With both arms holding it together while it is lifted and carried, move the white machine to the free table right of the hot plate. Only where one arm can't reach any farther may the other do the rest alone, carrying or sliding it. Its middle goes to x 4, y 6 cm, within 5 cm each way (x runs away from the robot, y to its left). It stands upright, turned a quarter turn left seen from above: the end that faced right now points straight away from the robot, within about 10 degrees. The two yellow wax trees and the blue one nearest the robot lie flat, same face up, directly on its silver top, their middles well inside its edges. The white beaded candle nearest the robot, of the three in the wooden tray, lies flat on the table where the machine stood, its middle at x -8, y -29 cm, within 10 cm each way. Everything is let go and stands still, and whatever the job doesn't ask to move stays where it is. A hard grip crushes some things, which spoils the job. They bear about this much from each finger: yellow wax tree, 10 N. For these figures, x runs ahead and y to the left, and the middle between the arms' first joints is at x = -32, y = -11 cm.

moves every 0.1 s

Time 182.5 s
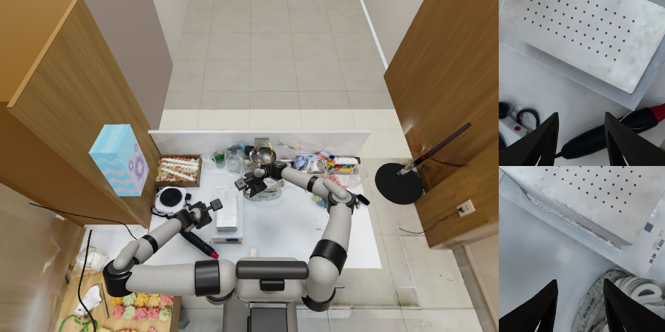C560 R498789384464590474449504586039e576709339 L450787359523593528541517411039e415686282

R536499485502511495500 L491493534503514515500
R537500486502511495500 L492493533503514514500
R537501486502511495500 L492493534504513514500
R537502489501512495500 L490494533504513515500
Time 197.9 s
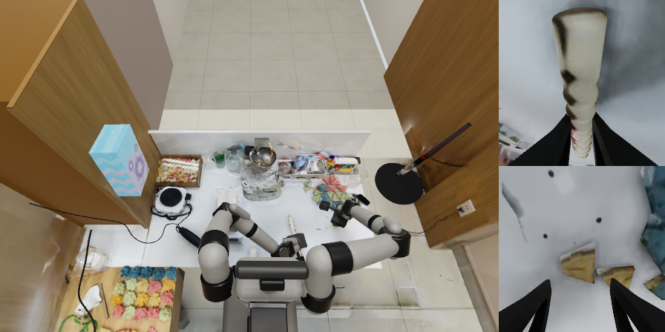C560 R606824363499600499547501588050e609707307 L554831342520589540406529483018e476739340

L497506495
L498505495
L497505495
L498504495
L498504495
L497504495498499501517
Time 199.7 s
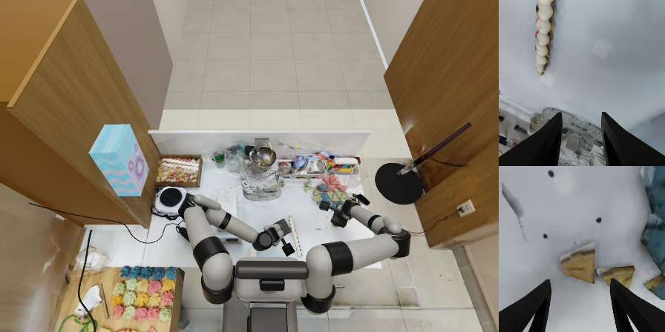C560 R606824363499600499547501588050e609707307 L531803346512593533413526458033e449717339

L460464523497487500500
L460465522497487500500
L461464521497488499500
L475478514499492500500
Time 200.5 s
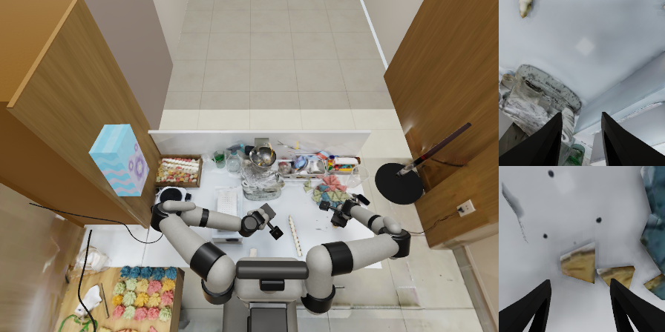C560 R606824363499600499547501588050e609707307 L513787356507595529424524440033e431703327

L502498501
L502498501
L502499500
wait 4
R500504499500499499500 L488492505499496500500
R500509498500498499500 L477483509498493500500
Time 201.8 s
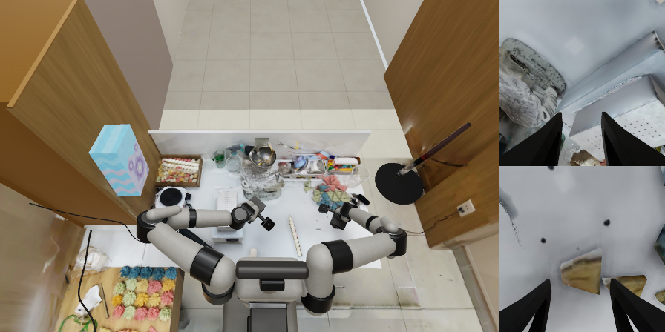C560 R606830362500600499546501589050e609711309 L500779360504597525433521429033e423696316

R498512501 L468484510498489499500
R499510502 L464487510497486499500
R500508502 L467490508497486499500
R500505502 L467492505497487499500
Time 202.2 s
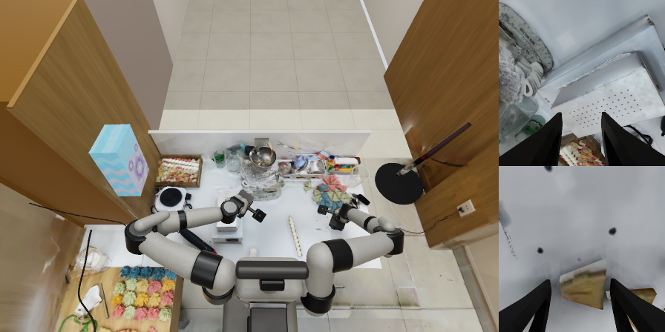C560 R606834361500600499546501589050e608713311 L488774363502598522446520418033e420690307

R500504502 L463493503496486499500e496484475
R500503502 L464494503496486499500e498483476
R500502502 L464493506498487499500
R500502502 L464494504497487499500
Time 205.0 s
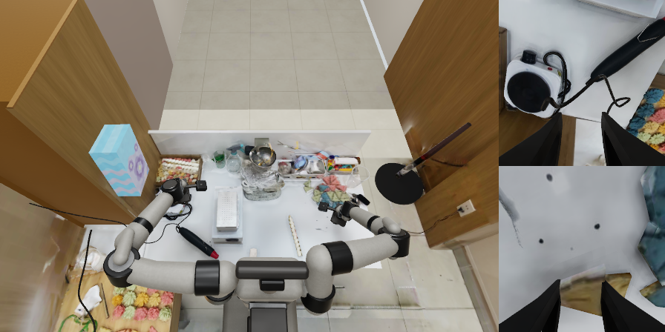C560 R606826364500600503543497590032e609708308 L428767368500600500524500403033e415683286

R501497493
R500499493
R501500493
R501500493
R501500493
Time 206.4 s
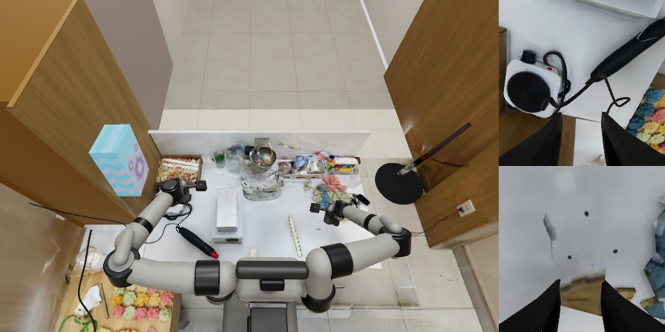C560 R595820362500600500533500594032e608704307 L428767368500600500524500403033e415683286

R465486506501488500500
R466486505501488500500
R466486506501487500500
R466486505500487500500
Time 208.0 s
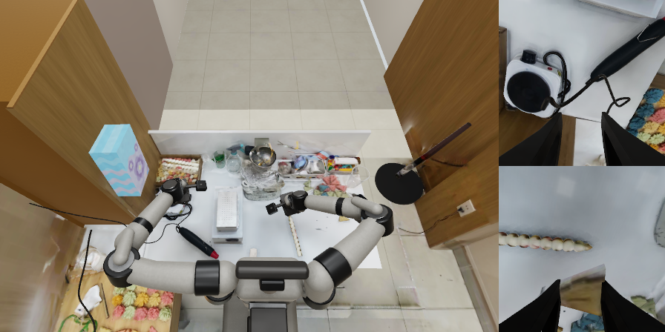C560 R543799367501600500471500596032e596696321 L428767368500600500524500403033e415683286

R464487503500488501500
R460484506502487501500
R460484505501486501500
R460486505501486501500
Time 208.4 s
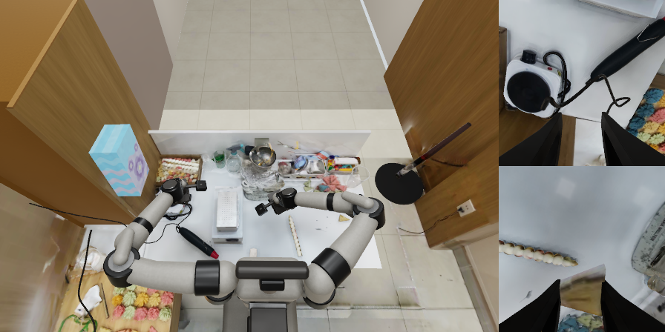C560 R528793367500600499454501589032e589695327 L428767368500600500524500403033e415683286

R462487507501487501500
R463490509501488501500
R462491509501487501500
R461492509501487501500
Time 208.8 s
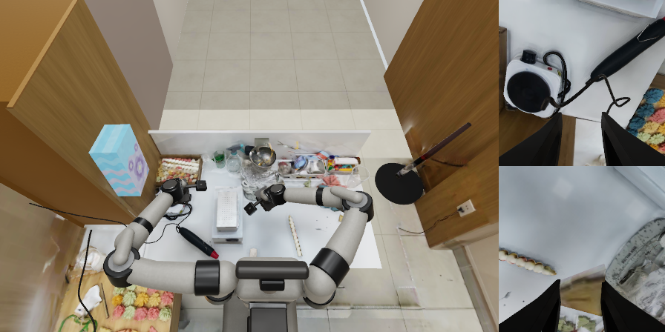C560 R515790370500600499441501581032e582695332 L428767368500600500524500403033e415683286

R461493509501486501500
R461495510501486501500
R461497510501487501500
R460498510500487501500
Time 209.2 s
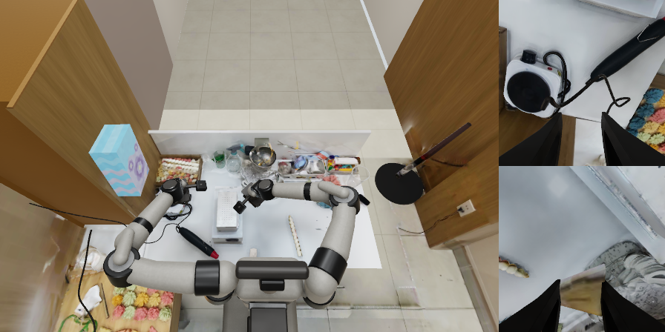C560 R501788374500600500428500569032e573697337 L428767368500600500524500403033e415683286

R460499508500486501500
R460499509500487501500
R460499508500487501500
R459499508500487501500
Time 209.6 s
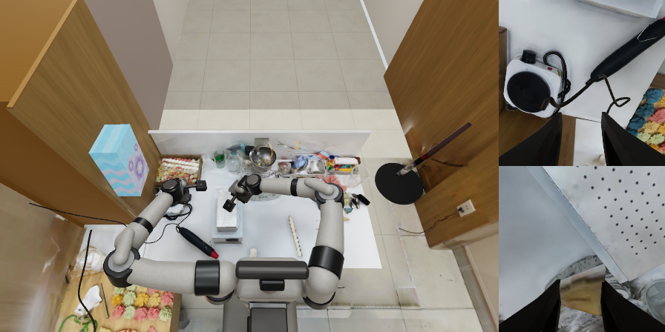C560 R489788378500600500419500558032e564700341 L428767368500600500524500403033e415683286

R460499507500486501500
R462500507500486501500
R466501506500488501500
R476501503500492501500
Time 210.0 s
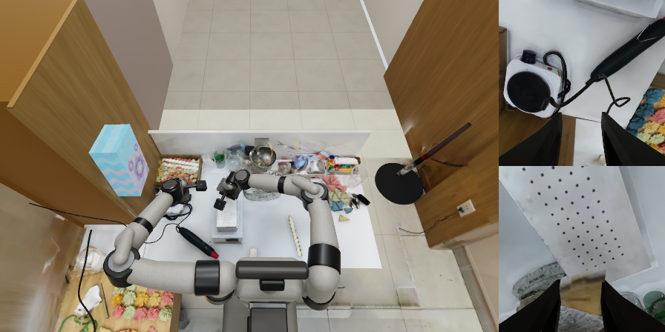C560 R476788381500600500410500544032e553705344 L428767368500600500524500403033e415683286

R483506501500495501500
R487510503500497500500
R489510502500497501500
R492508499
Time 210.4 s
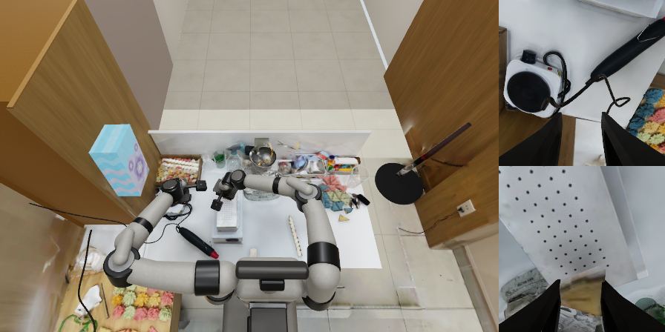C560 R471791382500600500408500539032e548708344 L428767368500600500524500403033e415683286

R495508499
R497508501
R497507501
R496507500
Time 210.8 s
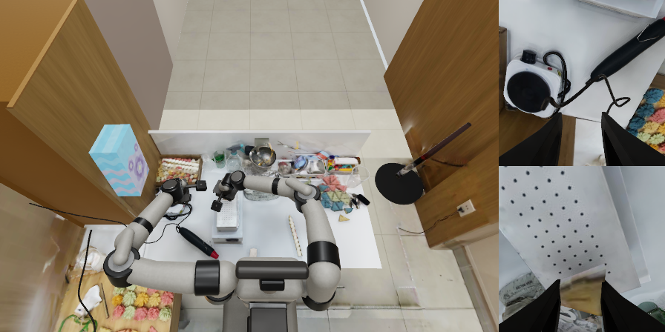C560 R471794382500600500408501539032e548709344 L428767368500600500524500403033e415683286

R496506501
R496507500
R496506501
R496504500
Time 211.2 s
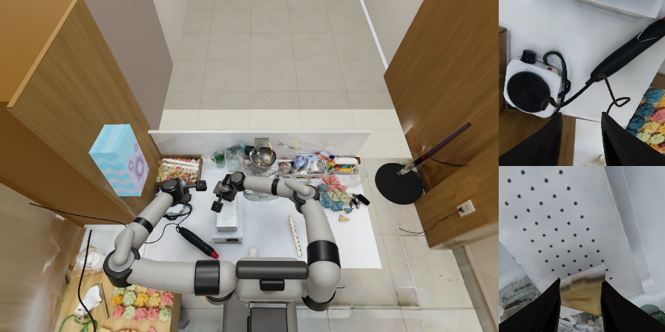C560 R471796382500600500408501539032e547711345 L428767368500600500524500403033e415683286

R496502500
R496501500
R496501501
R496501501
R497500500
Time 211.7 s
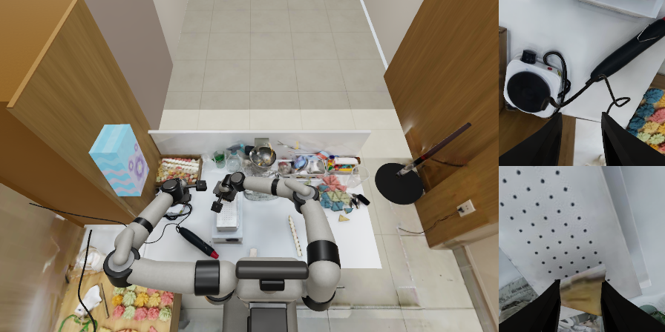C560 R471796382500600500408500539032e547711345 L428767368500600500524500403033e415683286

R498500500
hold
hold
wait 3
R500500500500500500509
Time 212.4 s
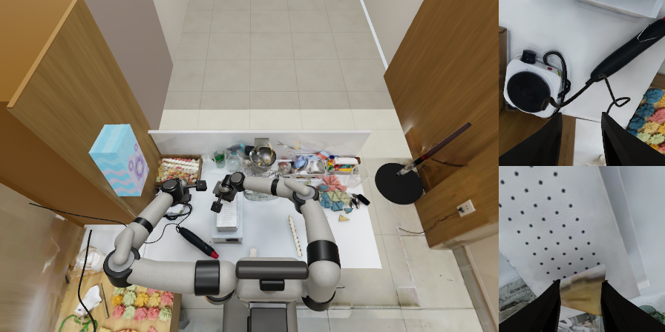C560 R470796382499600500408499538034e547711345 L428767368500600500524500403033e415683286

R500500500500500500509
R500499500500500500506
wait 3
R500494500
R500488500
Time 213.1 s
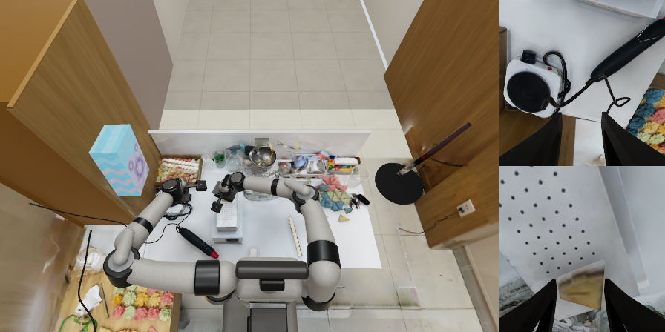C560 R470796382499600500408499538040e547711345 L428767368500600500524500403033e415683286

R511476498
R521467496
R536478497
R542493496500502498500
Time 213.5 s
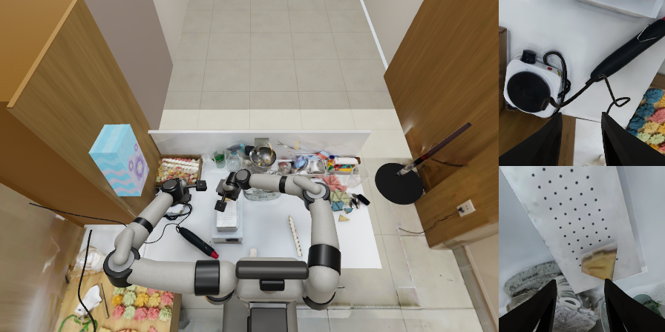C560 R477786379498600501407498536040e555703343 L428767368500600500524500403033e415683286

R543502494499503498500
R541503493
R539500494
R540501493
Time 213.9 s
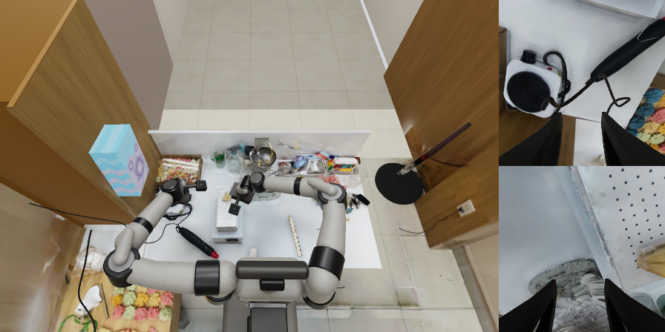C560 R492787376499600500407499537040e567699340 L428767368500600500524500403033e415683286

R540501493
R540501492
R539501492
R539502493501501500527
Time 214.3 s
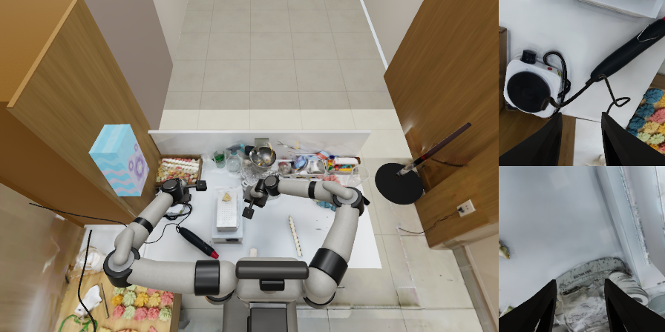C560 R506789372499600499408499538045e577695334 L428767368500600500524500403033e415683286

R540502495501501500527
R539502495500500500516
R539504497e525498483
R539505498e523499483
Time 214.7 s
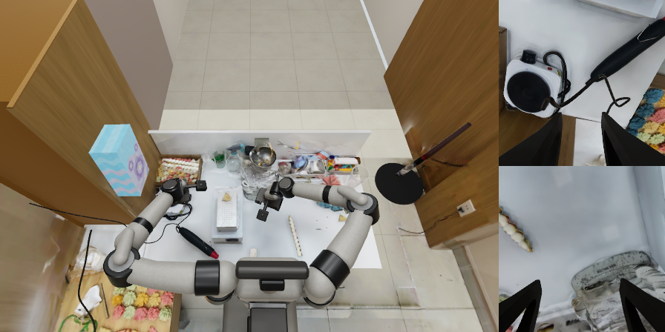C560 R521790370499600500407499537066e586692328 L428767368500600500524500403033e415683286

R538507498
R538508499
R538509500
R539509501
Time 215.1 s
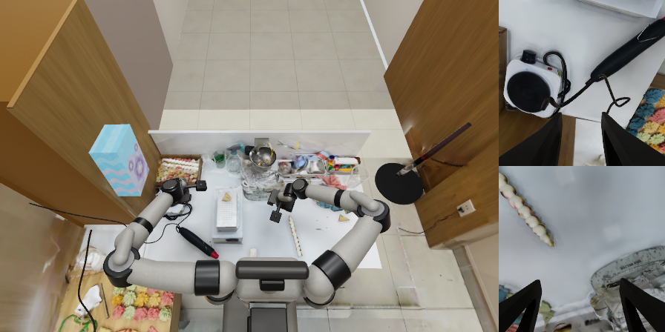C560 R533792370499600500407499537066e592692323 L428767368500600500524500403033e415683286

R541510501
R540510501
R540510501
R540509501
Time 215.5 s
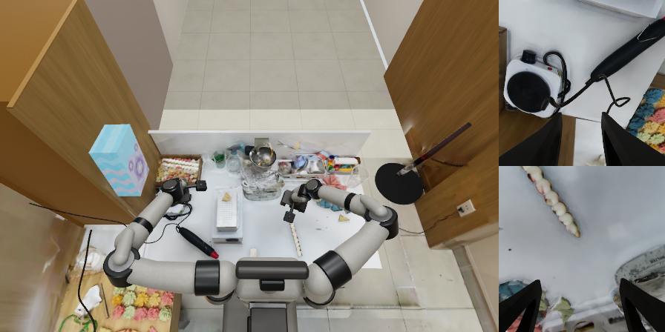C560 R549796370499600500407499537066e597692318 L428767368500600500524500403033e415683286

R540509500
R540510500
R540511499
R540510499
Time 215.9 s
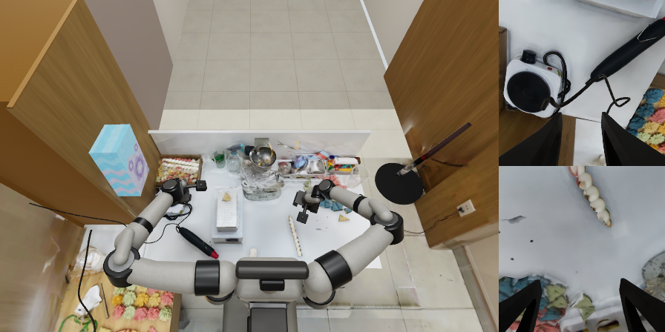C560 R564800371499600501407499537066e600693314 L428767368500600500524500403033e415683286

R540510499
R539510499
R539510499
R538510500
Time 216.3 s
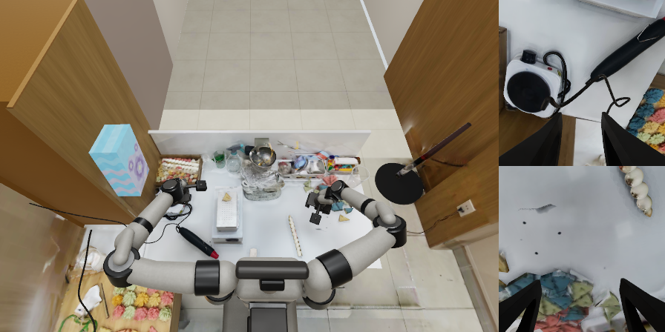C560 R579804370499600500407499537066e602695312 L428767368500600500524500403033e415683286

R539510500
R538508501
R538508501
R538508501
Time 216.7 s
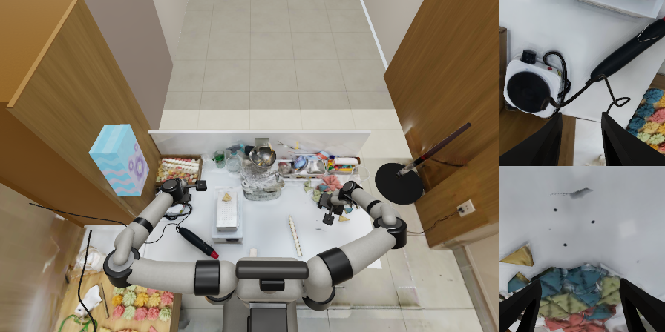C560 R593807371499600500407499537066e603697312 L428767368500600500524500403033e415683286

R537509501
R537509500
R537509500
R536510500
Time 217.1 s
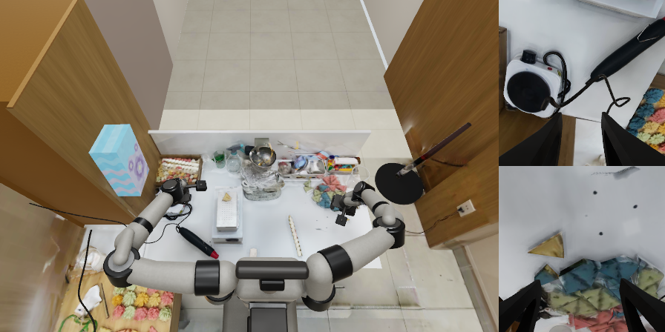C560 R609810371500600500407500538066e604701313 L428767368500600500524500403033e415683286

R535510501
R518507500e503511502
R511511500e502512502
R513514499
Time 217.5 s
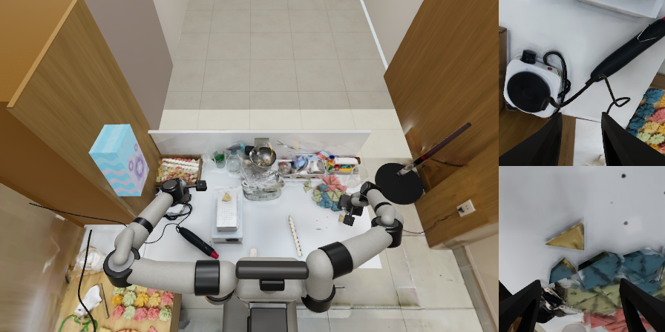C560 R617813372499600501407499538066e605706315 L428767368500600500524500403033e415683286

R518516497
R510510499
R501509502
R498511502
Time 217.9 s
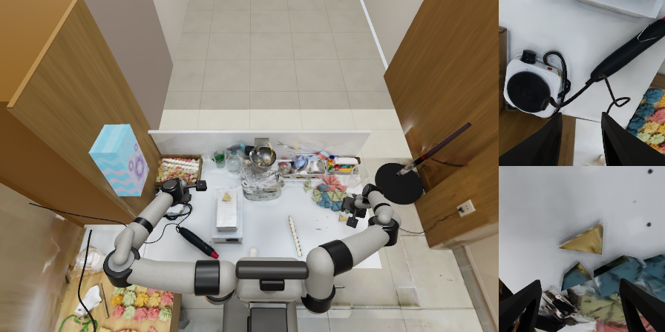C560 R621818371499600499408500538066e604710317 L428767368500600500524500403033e415683286

R499512501
R500509502
R501506504
R501505504
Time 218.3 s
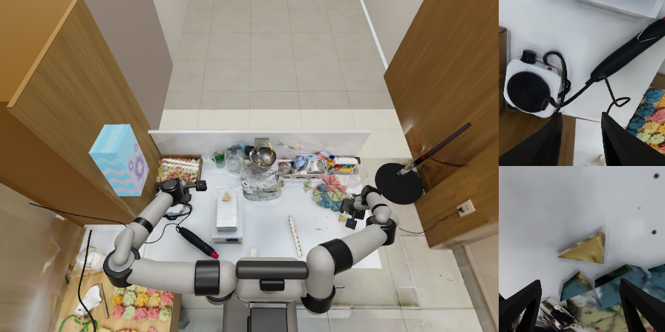C560 R621821370499600499407500538066e604712318 L428767368500600500524500403033e415683286

R500506503
R500506503
R501505504
R501503504
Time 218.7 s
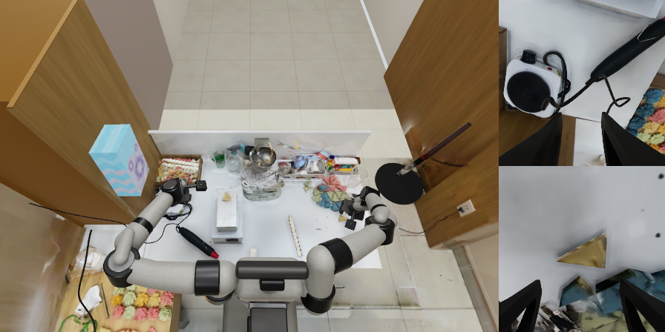C560 R621823370499600499407500538066e603714319 L428767368500600500524500403033e415683286

R501502504
R501501504
R501500504
R500500504
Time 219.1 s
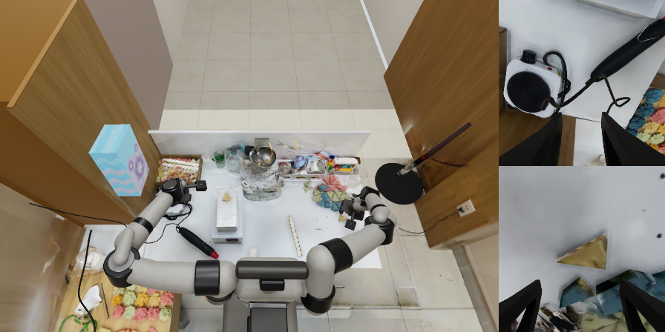C560 R621824370499600499407500538066e603714319 L428767368500600500524500403033e415683286

R500499504
R500500503
hold
hold
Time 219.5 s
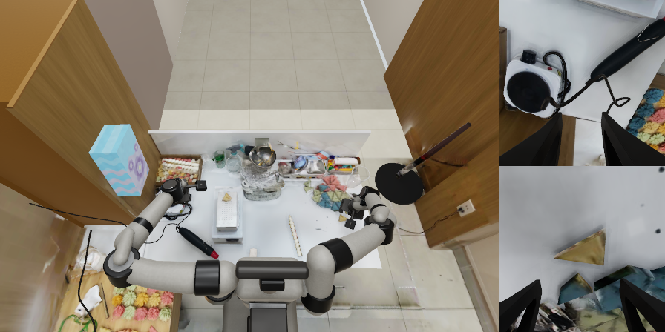C560 R621823371499600500408499538066e603714319 L428767368500600500524500403033e415683286

hold
hold
R500506497
R499513495500499499500
R498520494
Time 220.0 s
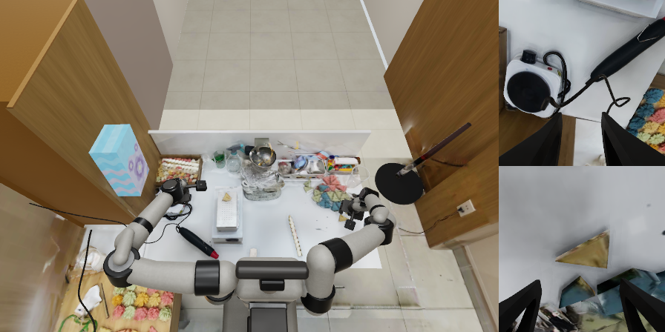C560 R622826371500600501407500538066e603716319 L428767368500600500524500403033e415683286

R497523497
R497521498
R498516500
R499510500
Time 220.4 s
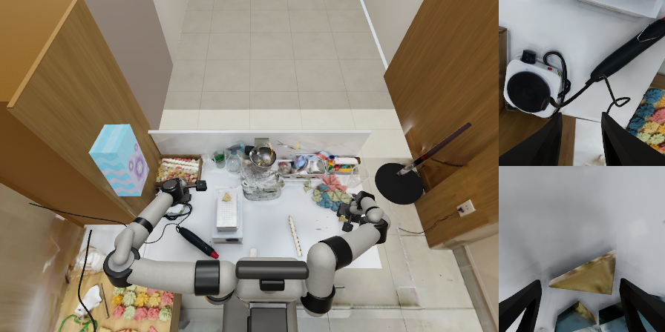C560 R621833370500600500407500537066e602721321 L428767368500600500524500403033e415683286

R500507500
R499504500
R499502501
R499501501500500500480
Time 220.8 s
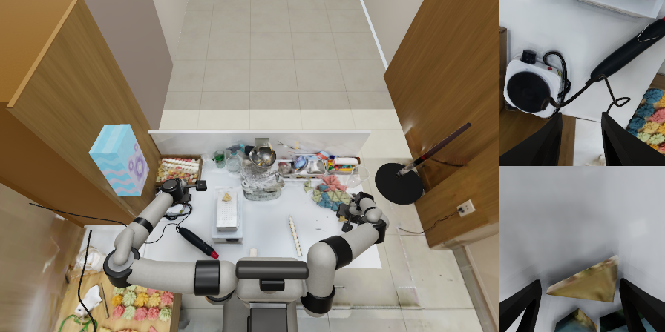C560 R621835370500600500407500537062e601722322 L428767368500600500524500403033e415683286

R500500500500500500480
R500500500500500500489
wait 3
R500498499
R500496499
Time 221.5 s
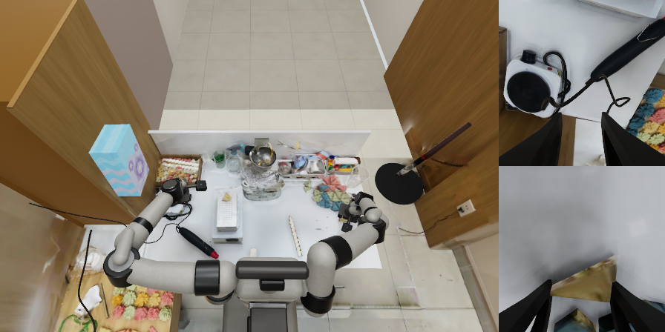C560 R620835370500600500407500537047e601722321 L428767368500600500524500403033e415683286

R500491498
R503485496
R504476497
R505470498
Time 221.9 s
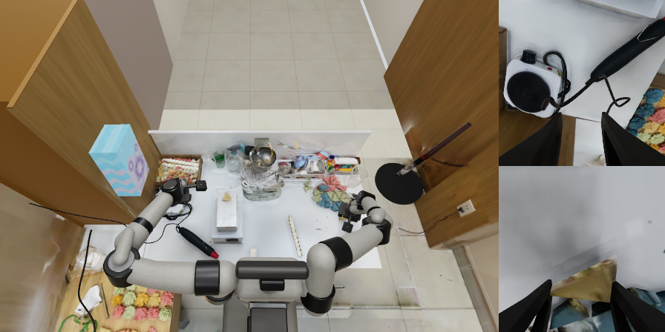C560 R619829370499600501407498537047e603718319 L428767368500600500524500403033e415683286

R504479499
R503491497
R502501494
R500502494
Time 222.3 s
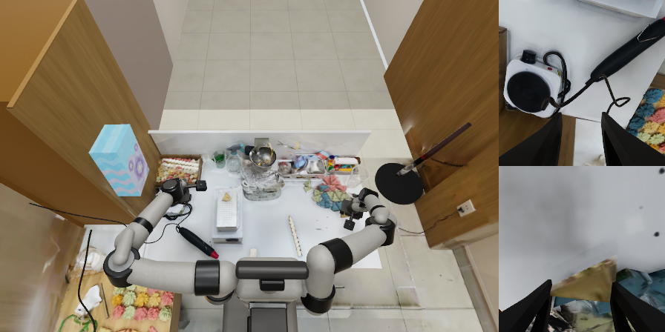C560 R620825371499600502407499537047e604714318 L428767368500600500524500403033e415683286

R501501494
R501501495
R501501496
R501500497
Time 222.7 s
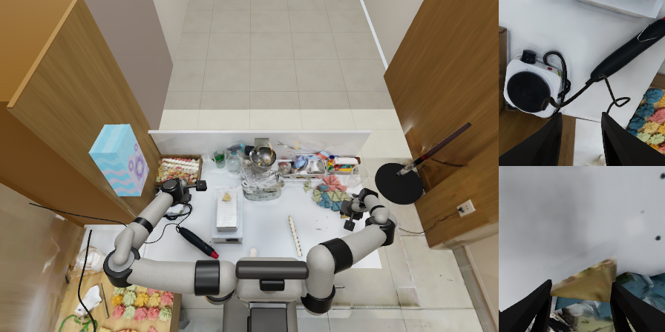C560 R620825370500600501407499537047e604714318 L428767368500600500524500403033e415683286

R500500498
hold
hold
hold
R486495500
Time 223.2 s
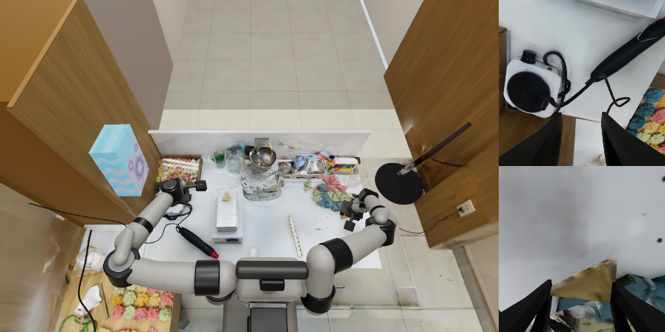C560 R620825369500600500407500537047e604714318 L428767368500600500524500403033e415683286

R473490500
R466486504
R469484508503501500500
R470485504
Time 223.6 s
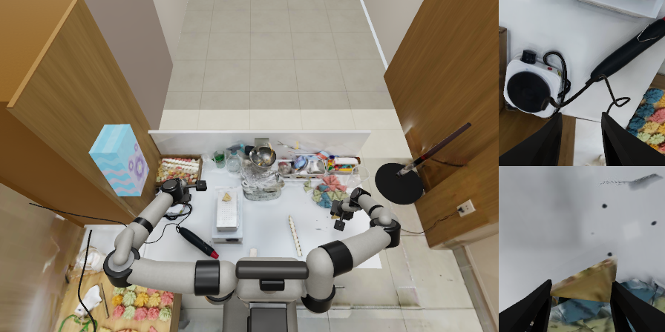C560 R606821368499600499407499537047e605708315 L428767368500600500524500403033e415683286

R470486503502502499500
R469485504
R469485505
R469486505
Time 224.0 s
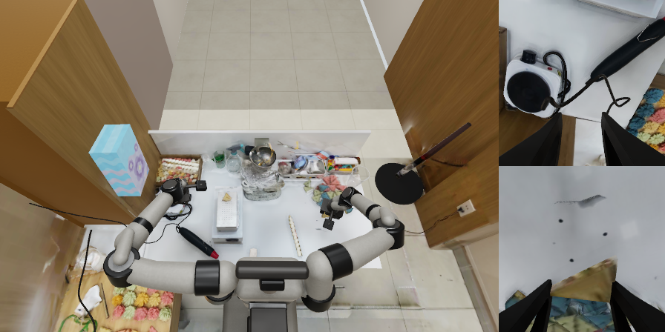C560 R594816368499600499407499538047e605703313 L428767368500600500524500403033e415683286

R468486504501502499500
R468486503
R467486504
R467487504
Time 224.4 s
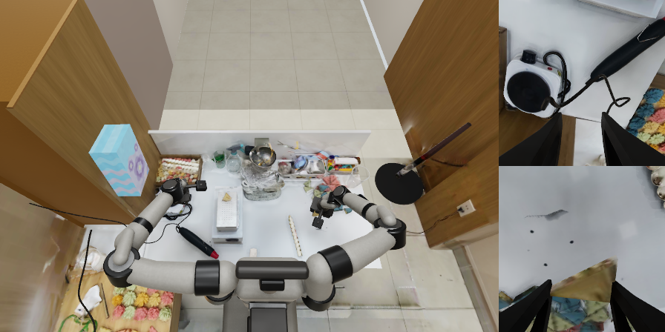C560 R580811368500600499408500540047e604700312 L428767368500600500524500403033e415683286

R466487504501501500500
R464487503
R464487503
R464488503501501500500
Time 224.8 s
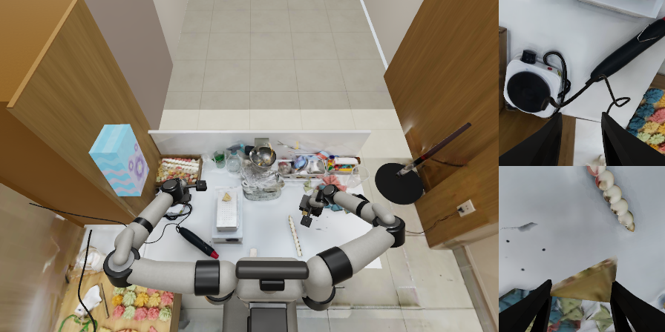C560 R566806368499600499409500541047e602698314 L428767368500600500524500403033e415683286

R465487503
R465487503
R464486504
R463487504502501500500
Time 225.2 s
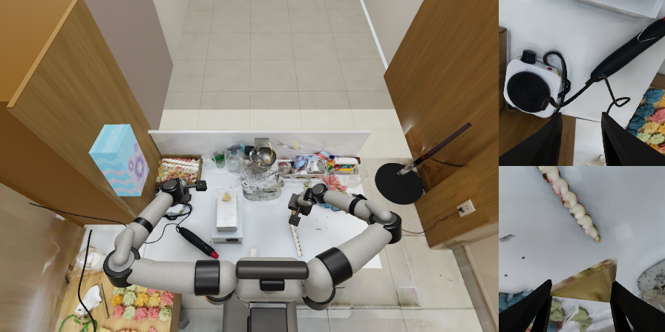C560 R553802368500600499409500542047e600696316 L428767368500600500524500403033e415683286

R463486504
R463485504
R463485505
R463485504501501500500
